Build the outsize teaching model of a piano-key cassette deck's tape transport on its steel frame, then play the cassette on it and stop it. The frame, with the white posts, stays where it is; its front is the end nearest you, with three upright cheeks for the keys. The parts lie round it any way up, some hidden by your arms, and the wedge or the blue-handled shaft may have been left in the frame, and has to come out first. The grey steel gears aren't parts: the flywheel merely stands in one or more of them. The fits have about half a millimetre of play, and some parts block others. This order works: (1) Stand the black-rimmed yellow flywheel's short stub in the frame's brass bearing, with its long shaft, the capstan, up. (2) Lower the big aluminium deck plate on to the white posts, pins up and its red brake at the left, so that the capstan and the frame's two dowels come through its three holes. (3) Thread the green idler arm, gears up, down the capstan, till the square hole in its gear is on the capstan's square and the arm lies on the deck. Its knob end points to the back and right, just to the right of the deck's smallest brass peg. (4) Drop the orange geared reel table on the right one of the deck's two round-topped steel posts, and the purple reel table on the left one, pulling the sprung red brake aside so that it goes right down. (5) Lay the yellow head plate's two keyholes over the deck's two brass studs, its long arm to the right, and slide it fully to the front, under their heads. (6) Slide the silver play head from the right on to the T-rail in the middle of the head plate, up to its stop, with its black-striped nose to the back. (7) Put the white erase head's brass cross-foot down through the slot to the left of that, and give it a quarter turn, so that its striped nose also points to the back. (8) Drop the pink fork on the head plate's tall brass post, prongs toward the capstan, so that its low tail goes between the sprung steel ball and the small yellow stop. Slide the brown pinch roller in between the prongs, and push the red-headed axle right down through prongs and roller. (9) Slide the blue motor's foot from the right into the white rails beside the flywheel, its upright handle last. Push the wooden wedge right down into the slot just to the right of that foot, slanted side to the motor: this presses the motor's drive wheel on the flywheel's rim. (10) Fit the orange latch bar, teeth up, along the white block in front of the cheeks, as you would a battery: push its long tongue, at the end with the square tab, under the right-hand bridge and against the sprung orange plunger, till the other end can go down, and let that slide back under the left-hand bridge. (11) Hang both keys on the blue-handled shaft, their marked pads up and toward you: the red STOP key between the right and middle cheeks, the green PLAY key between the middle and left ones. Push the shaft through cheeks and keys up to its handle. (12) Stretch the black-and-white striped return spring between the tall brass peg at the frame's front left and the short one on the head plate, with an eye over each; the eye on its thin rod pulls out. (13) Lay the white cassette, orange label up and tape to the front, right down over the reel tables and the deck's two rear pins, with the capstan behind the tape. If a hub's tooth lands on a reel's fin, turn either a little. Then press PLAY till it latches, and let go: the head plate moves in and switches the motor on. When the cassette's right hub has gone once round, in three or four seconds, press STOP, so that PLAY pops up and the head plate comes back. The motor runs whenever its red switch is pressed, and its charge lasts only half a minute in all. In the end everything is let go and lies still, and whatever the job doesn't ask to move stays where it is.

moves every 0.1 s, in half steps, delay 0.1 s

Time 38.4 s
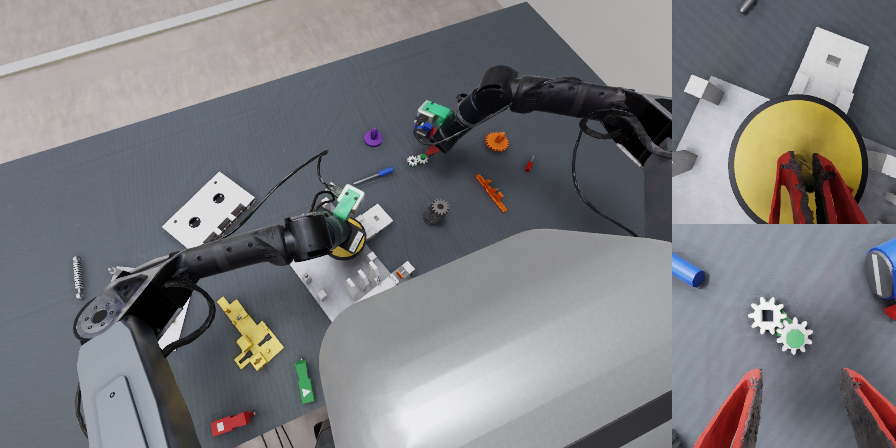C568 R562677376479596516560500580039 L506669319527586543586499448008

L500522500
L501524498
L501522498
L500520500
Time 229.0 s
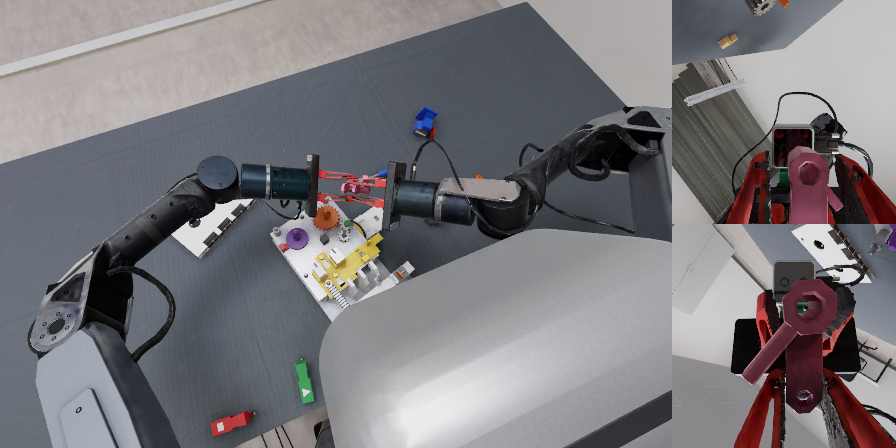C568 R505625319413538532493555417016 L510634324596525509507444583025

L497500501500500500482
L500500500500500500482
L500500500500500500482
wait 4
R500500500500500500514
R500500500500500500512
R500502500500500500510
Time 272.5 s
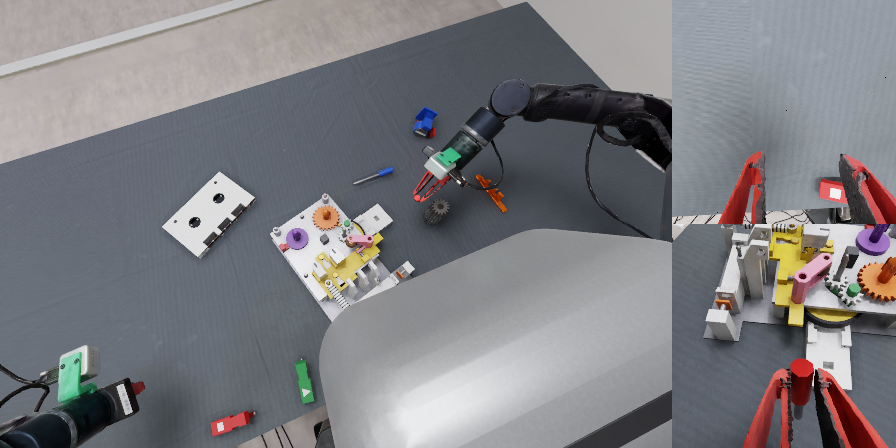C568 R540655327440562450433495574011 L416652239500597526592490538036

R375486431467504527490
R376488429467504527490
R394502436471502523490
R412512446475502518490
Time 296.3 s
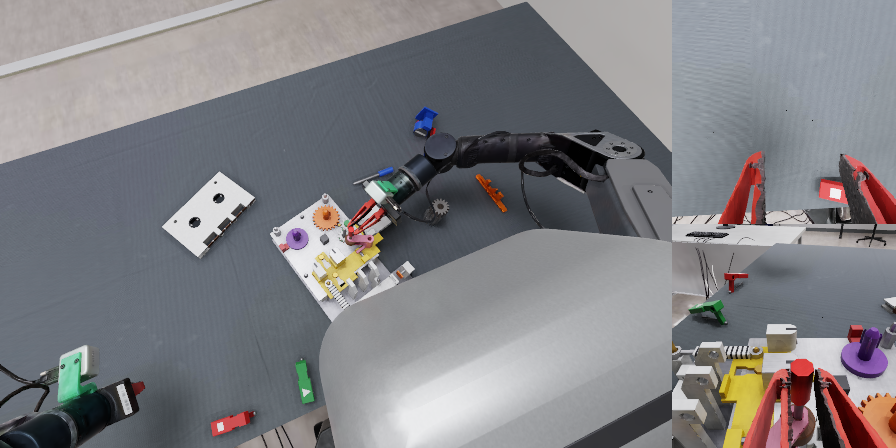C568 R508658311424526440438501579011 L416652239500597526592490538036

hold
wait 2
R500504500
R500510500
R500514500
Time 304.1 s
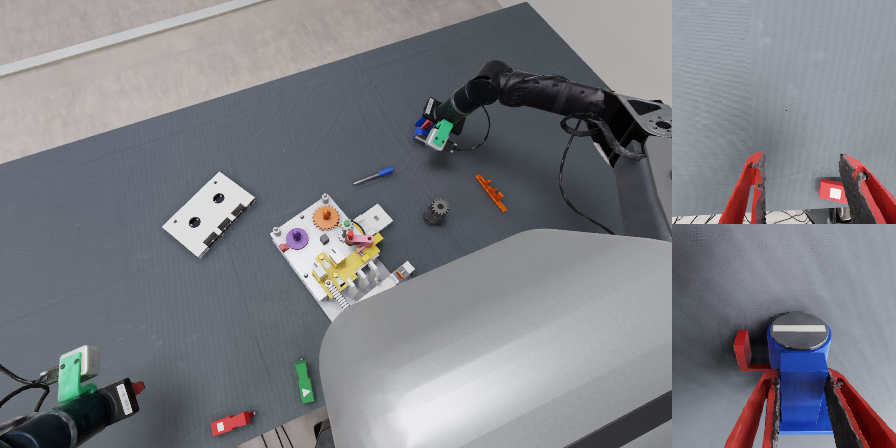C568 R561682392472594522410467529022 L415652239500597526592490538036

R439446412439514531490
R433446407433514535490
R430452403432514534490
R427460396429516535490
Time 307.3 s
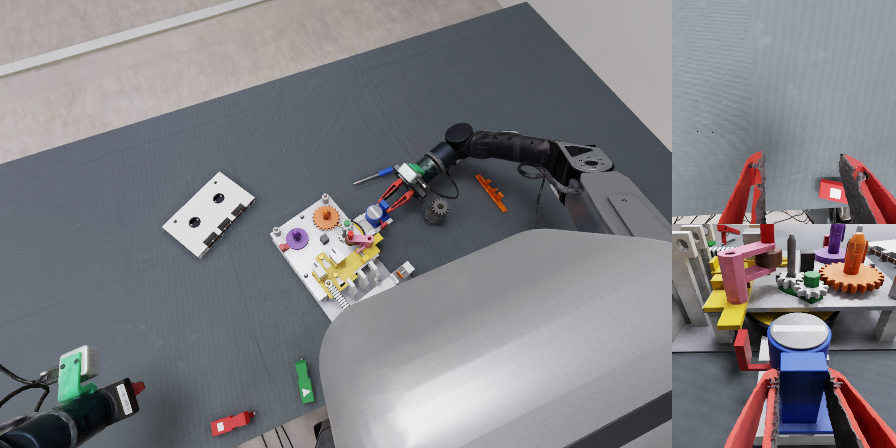C568 R528678334423527442439500580022 L415652239500597526592490538036

R503496499
R502496501
R501496498
R501496498
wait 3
R500500500503500499490
R499502497503498497490
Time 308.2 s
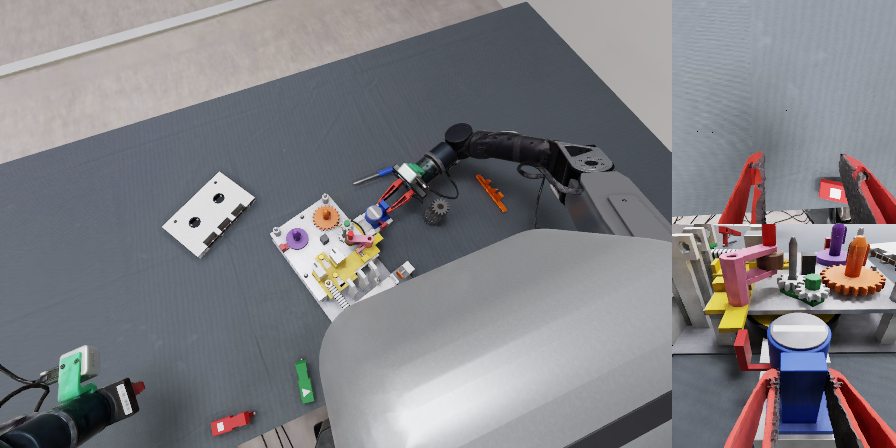C568 R528678333424527441439500579022 L415652239500597526592490538036

R496504498
R493502497
R490502494
R490502494
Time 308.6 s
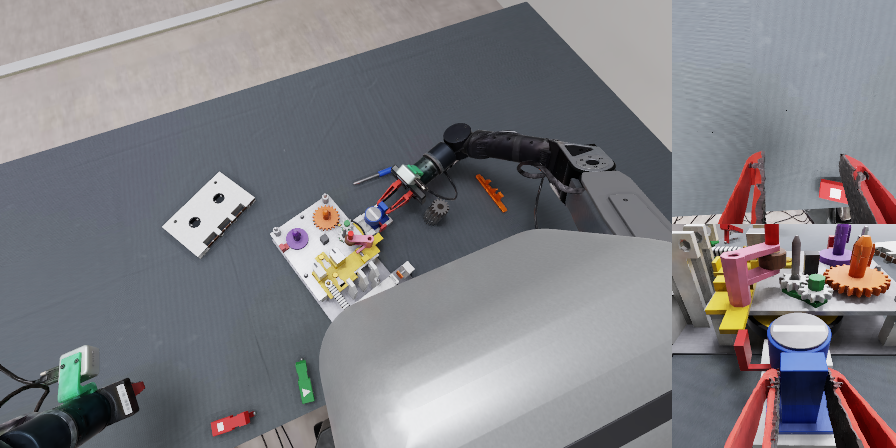C568 R527678333424528441438499579022 L415652239500597526592490538036

R486500492497502501490
R483500489
R486500488497500503490
R484500487
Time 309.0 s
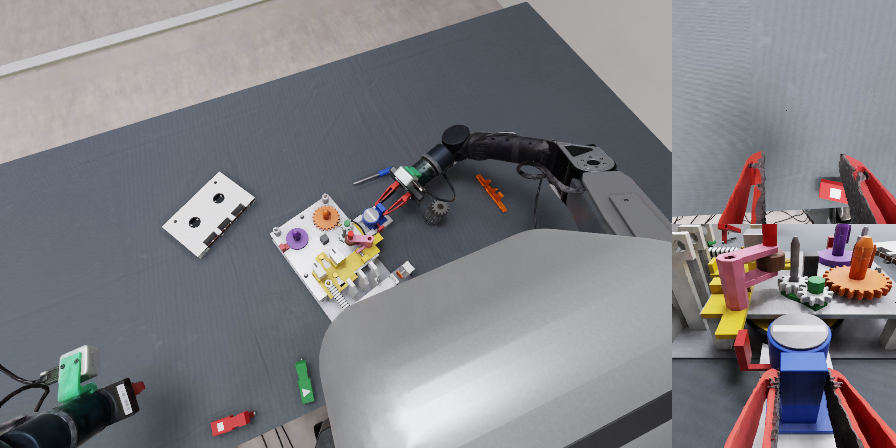C568 R525678332424528441439500579022 L415652239500597526592490538036

R480500485
R477500482
R476498479497500503490
R482498486
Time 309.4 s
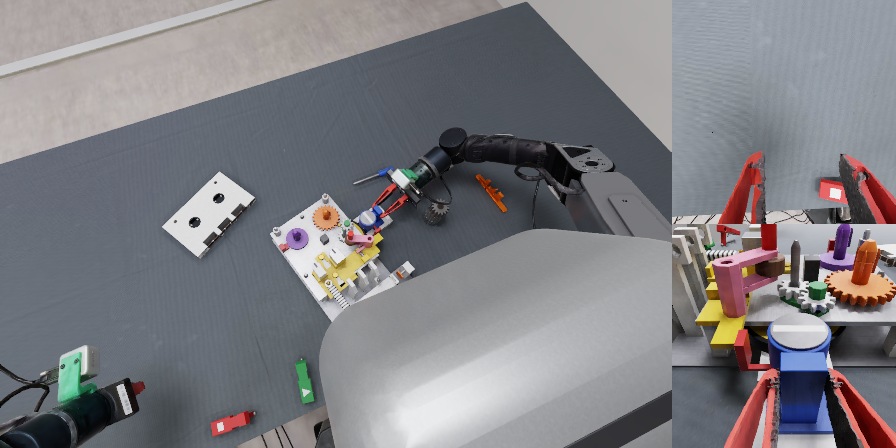C568 R523678330424527441439499579022 L415652239500597526592490538036

R487498490
R490498492
R492498492
R492498494
R492498494
R493498495
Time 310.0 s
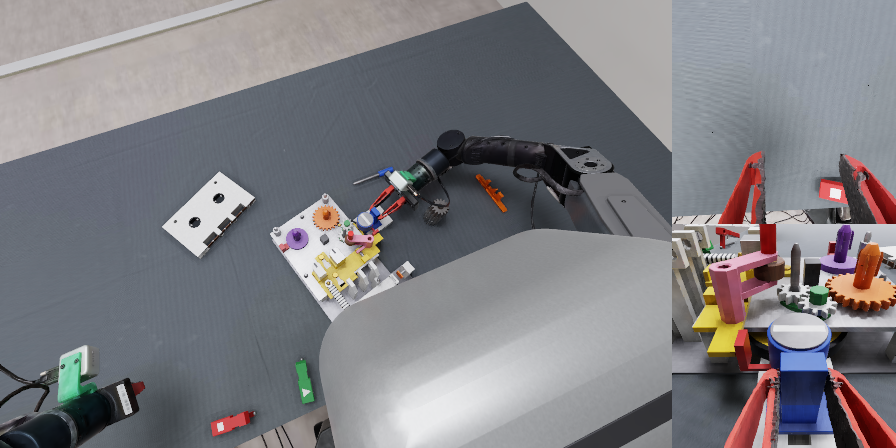C568 R522678329423526441439499579022 L415652239500597526592490538036

R495498496
R497498497
R497498497
R497498497
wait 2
R497500497500498500514
R499500497500498500514
R500502500500498500512
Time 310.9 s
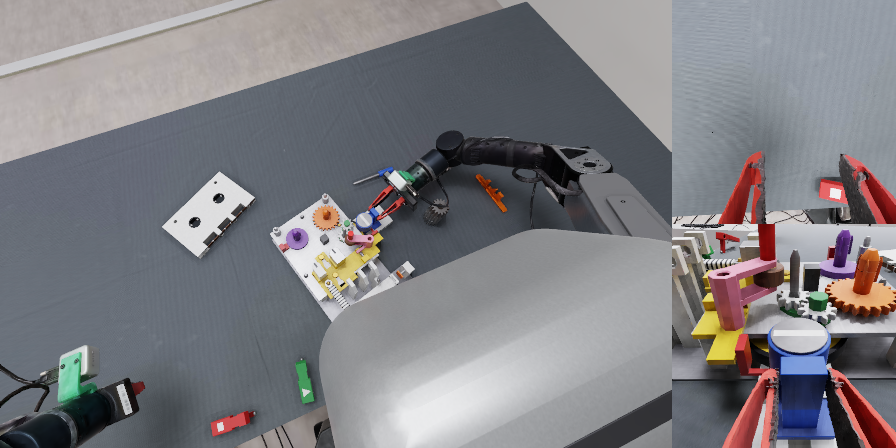C568 R521676328423524440439500579028 L415652239500597526592490538036

R511518509504502495500
R513518510504502495500
R512514507
R508508506
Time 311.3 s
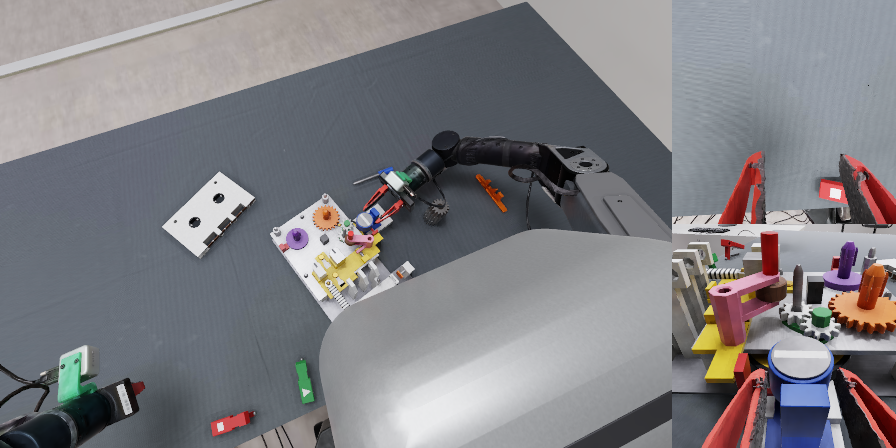C568 R520676327424523439437500578034 L415652239500597526592490538036

R505504504
R503502503
R502502501
hold
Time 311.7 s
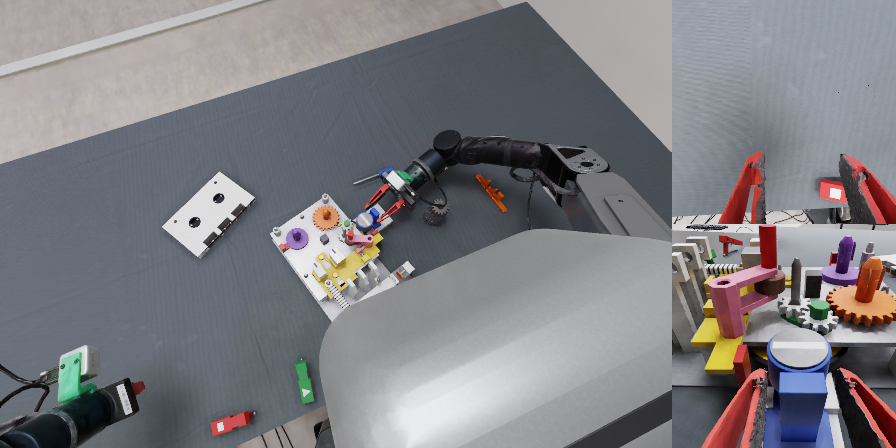C568 R520677328424524440438500578034 L415652239500597526592490538036

hold
R513500510501502498500
R525502517
R538498529
R543494533503504499500
R535474525
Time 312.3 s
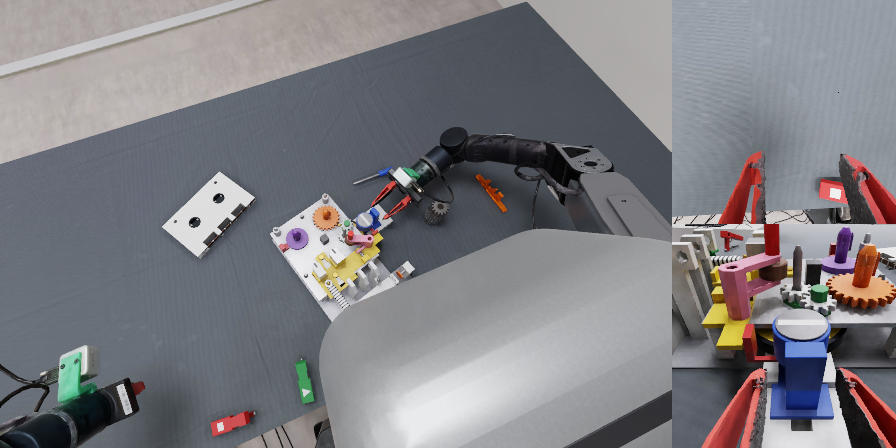C568 R525677331424526441439501579034 L415652239500597526592490538036

R527454518503500499500
R533446503509496495511
R542450492516492492511
R579468477531486483506
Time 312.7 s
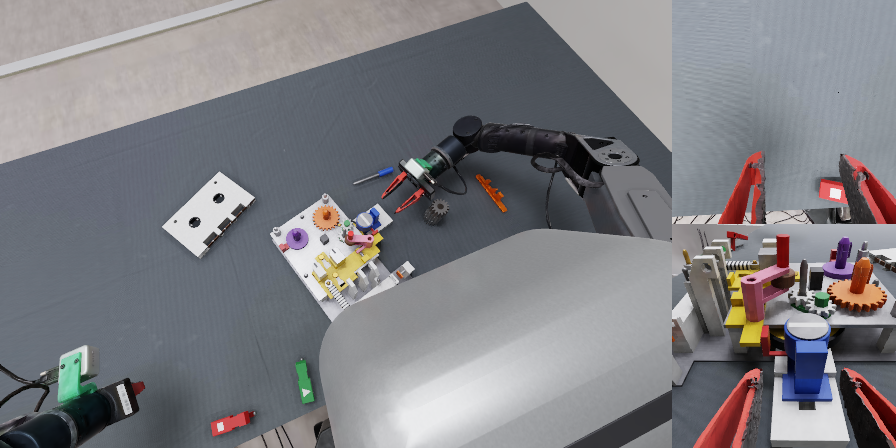C568 R531671332426530440437500578042 L415652239500597526592490538036

R609482467541482474500
R629486461547480470500
R635488461550480469500
R635496457550478469500
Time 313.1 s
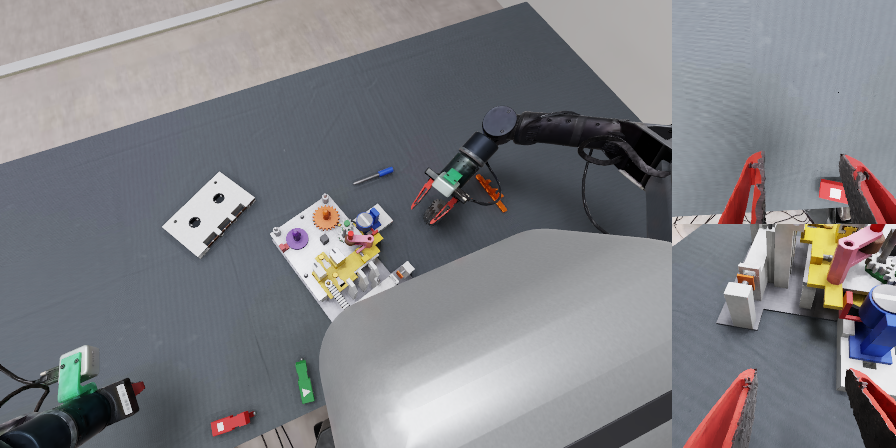C568 R551670324443559443426493566045 L415652239500597526592490538036

R633502456549478471500
R630512453547478470500
R632518449547480470500
R631524446545478469500
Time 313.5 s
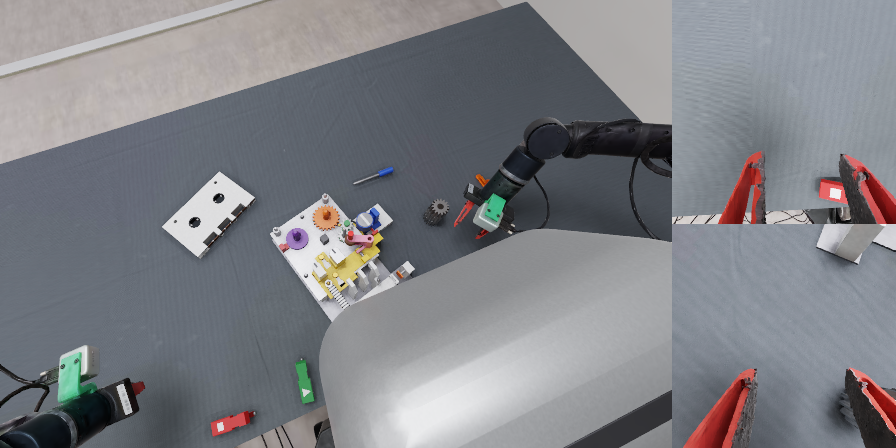C568 R576672315467586462414489550045 L415652239500597526592490538036

R633526441544478466500
R624528441541480469500
R616526440536482472500
R591520449524488478500
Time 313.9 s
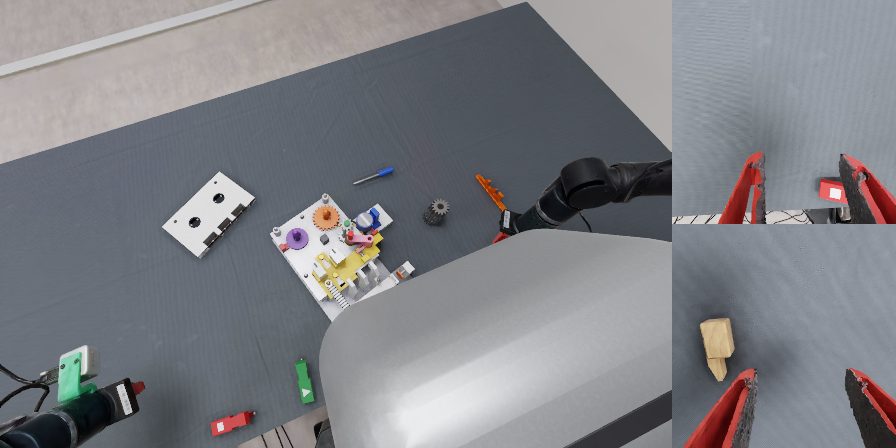C568 R598678308490599491406494533045 L415652239500597526592490538036

R567514454514492482500
R536508472505496489500
R512504481
R499502491
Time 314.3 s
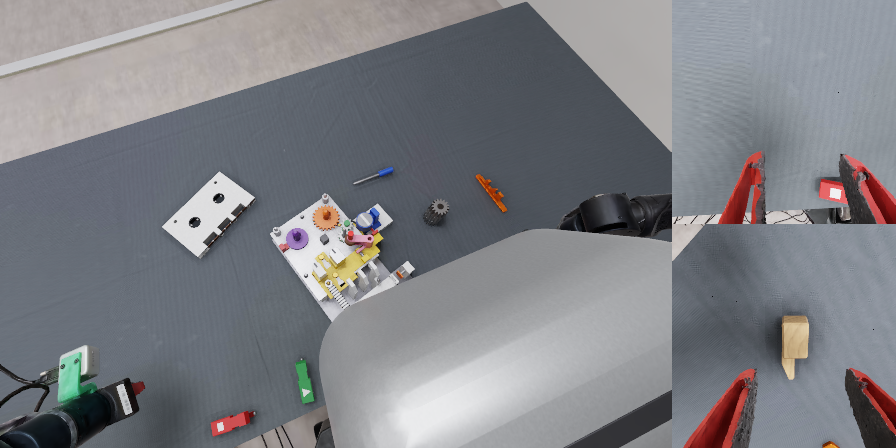C568 R609680303501600501404500528045 L415652239500597526592490538036

R498500495
R499500493
R498500495
R498500495
hold
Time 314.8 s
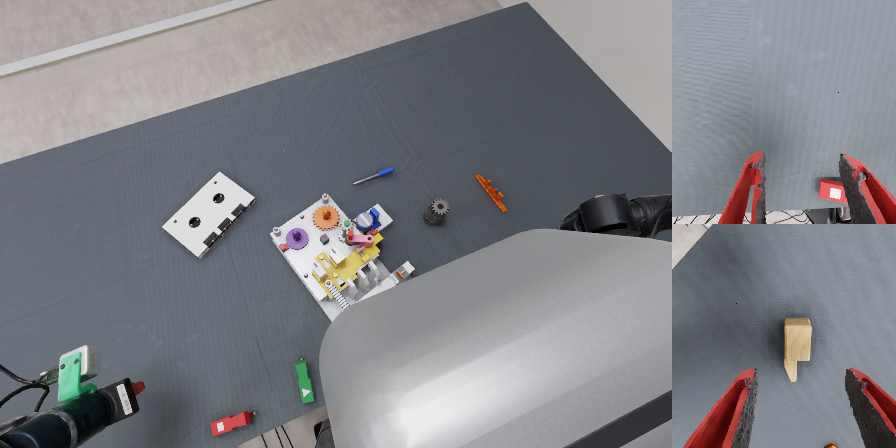C568 R610680302501600501404501528045 L415652239500597526592490538036

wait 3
R498522499501500503492
R499546497501502503492
R500556496500502500495
R499556493
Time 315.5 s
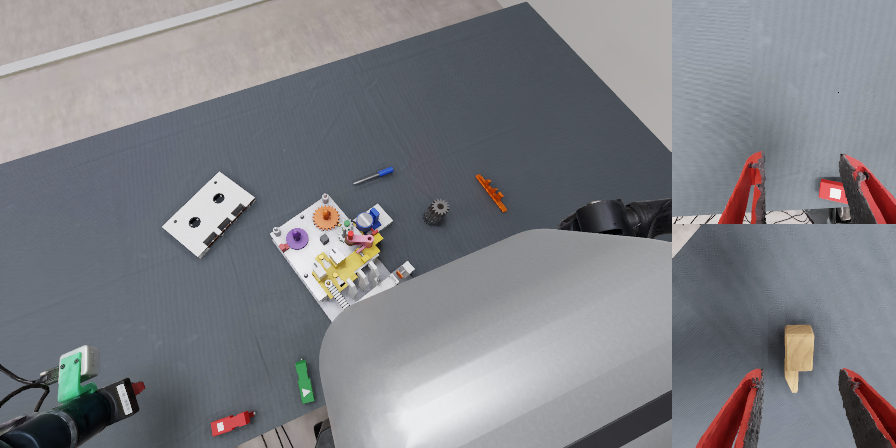C568 R610684302501600502404500528038 L415652239500597526592490538036

R496544494
R498534495
R498520499
R499510502
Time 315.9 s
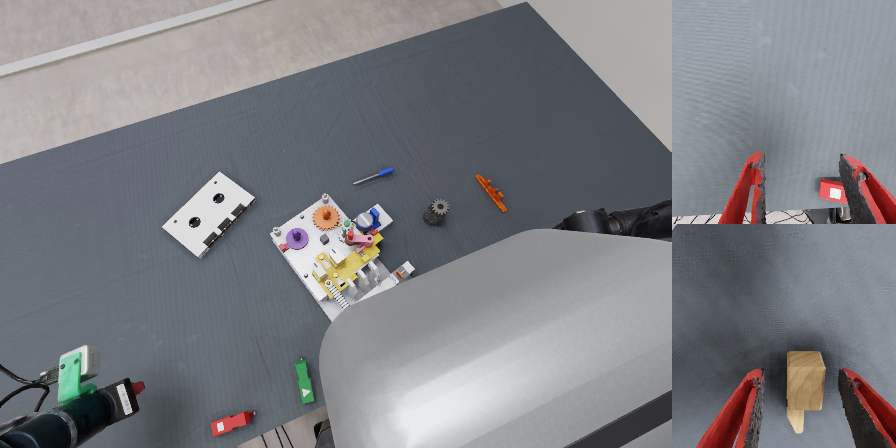C568 R610691301501600501404501528037 L415652239500597526592490538036

R498504504499500502463
R498502504499500502463
R500502504500500500477
R500502504500500500482
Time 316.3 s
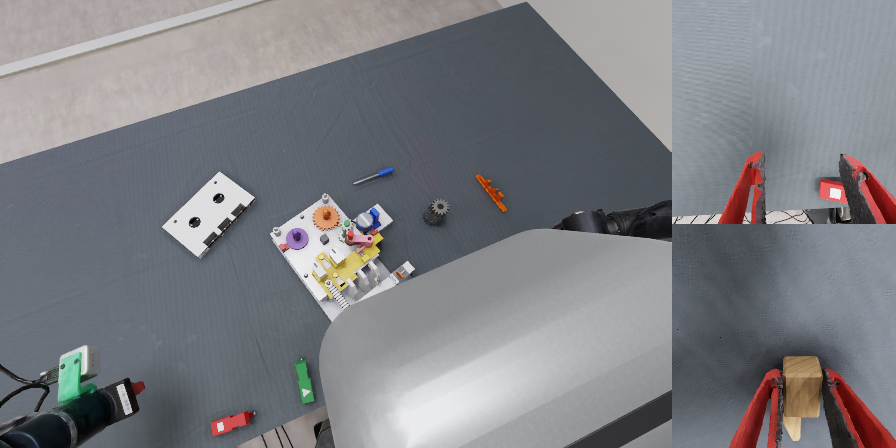C568 R610692301501600501404500528019 L415652239500597526592490538036

R500502504500500500482
R500500504500500500482
hold
hold
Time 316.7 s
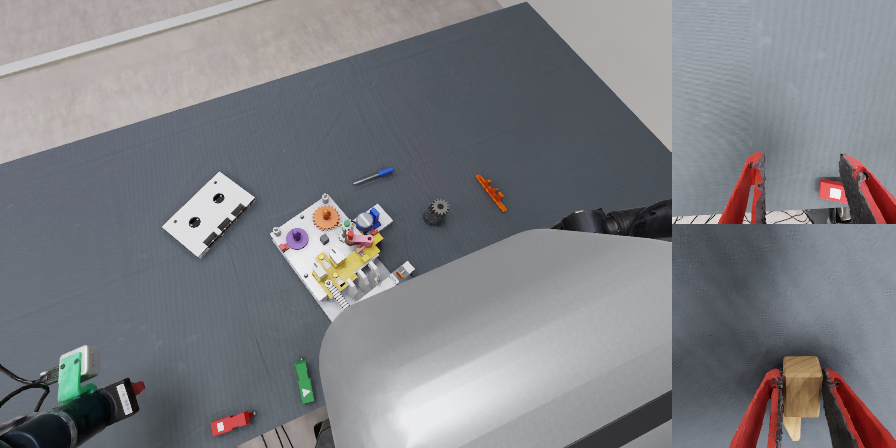C568 R610692301500600500404500528019 L415652239500597526592490538036

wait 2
R496486498502498501490
R491472496501498503490
R459462489502484512490
R432458482505472519490
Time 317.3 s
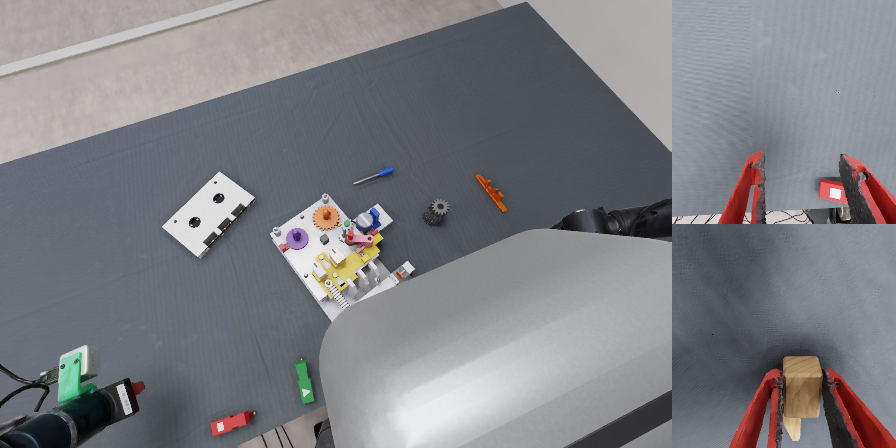C568 R608690301499600501403499526019 L415652239500597526592490538036

R398452475508460527490 L520494510500500496500
R378446471510450534490 L538490518501500492500
R362442466510446539490 L573482539502502484500
R362440466511448537490 L602476551500504478500
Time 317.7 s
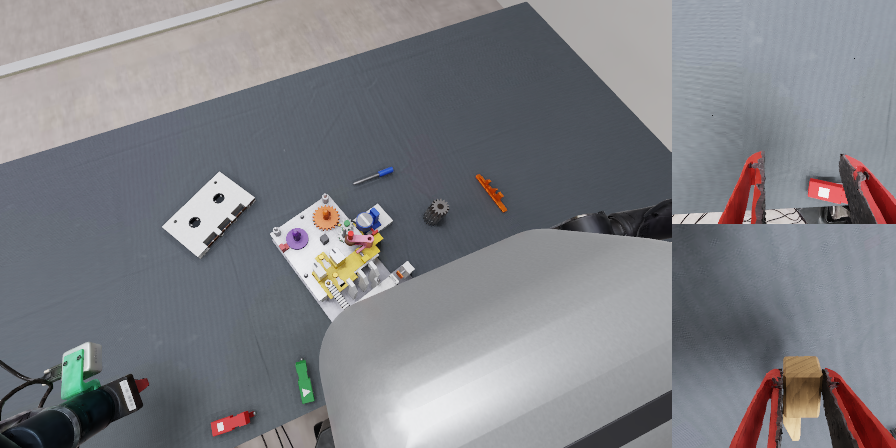C568 R590682297481598503402481498019 L419651241503596526591486540036

R360440466511448537490 L619472563502508475500
R359440465510446539490 L625470565502508475500
R361438464510444539490 L627470564503508473500
R362438462510446539490 L632470564503510473500
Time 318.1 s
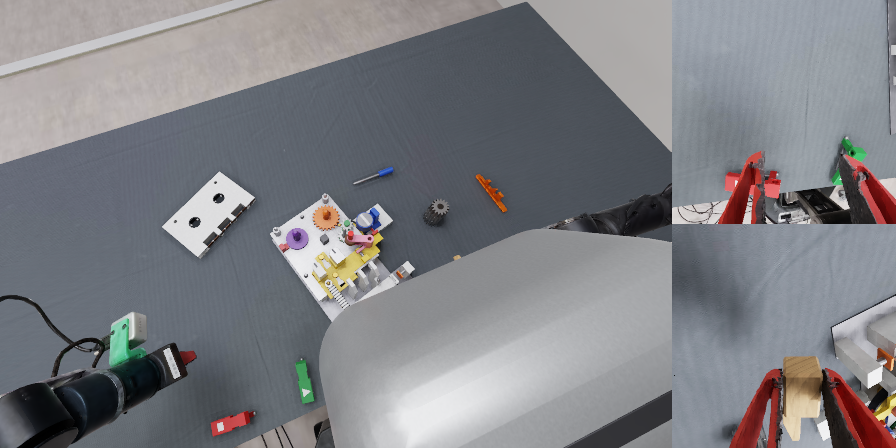C568 R565672292458591499416461463019 L441646252520594528586470541036

R362436462511446537490 L631470561503508473500
R363436460509444536490 L631470561503508473500
R363436460509444536490 L629470558502508475500
R366438463511446537490 L629470560502508475500
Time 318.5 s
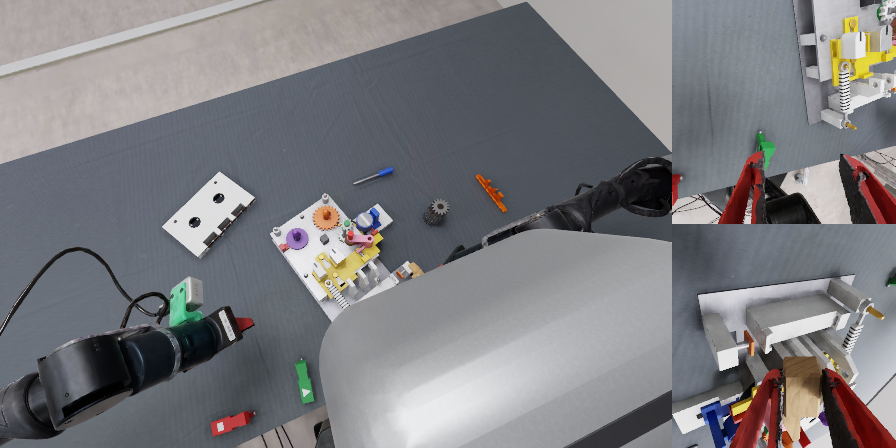C568 R540662285440579486446448434019 L466640264539588528579452539036

R375442463510448534490 L629470560504508474500
R383446464508452532490 L627470559504506474500
R412456472505466524490 L606484547501506481500
R436466476504476517490 L587496536501508487500
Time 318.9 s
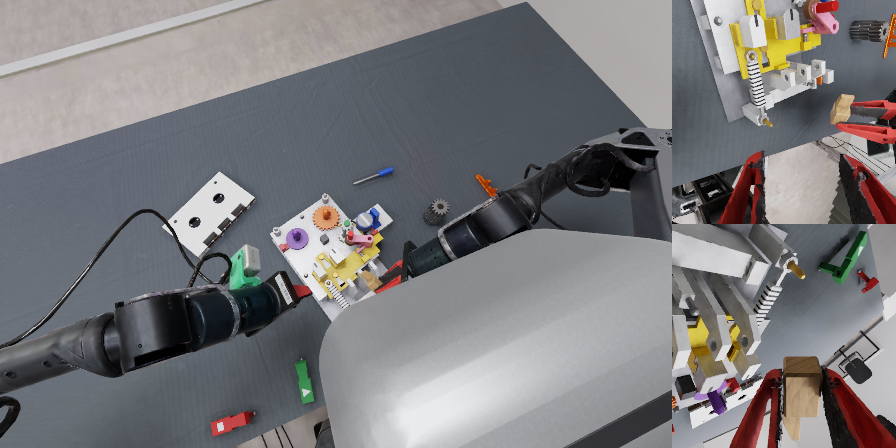C568 R517652280432567470482445419019 L489634276554579530569438537036

R470482483501486509490 L560516523500506494500
R490490492500494504490 L541528515
R500494494 L522520505
R502496494 L510508502
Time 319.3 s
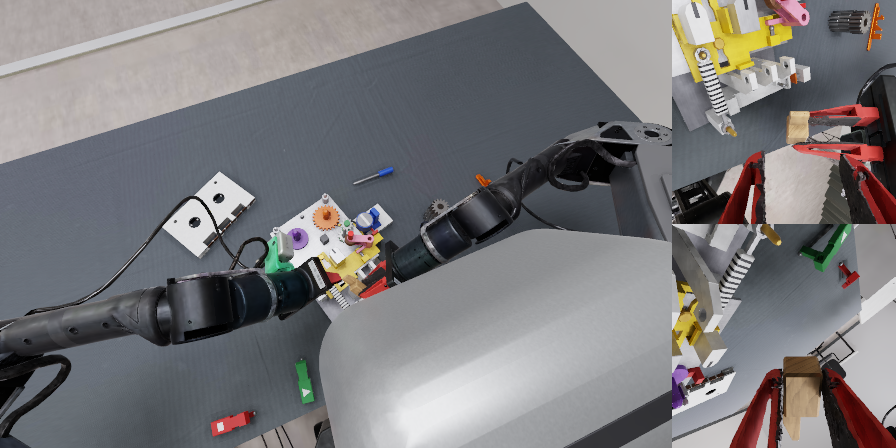C568 R511650279431563466491445417019 L499637280558576528568435535036

R503496493
R503496493
R502496494
R502496496
R502498496
hold
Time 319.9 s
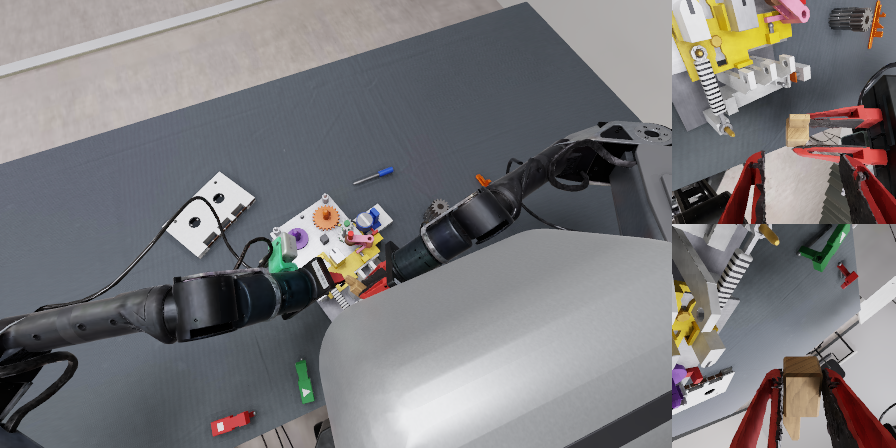C568 R511649278431563465492445417019 L500637280559576528568435535036

hold
hold
hold
L507512503500500500490
L516524509498500499490
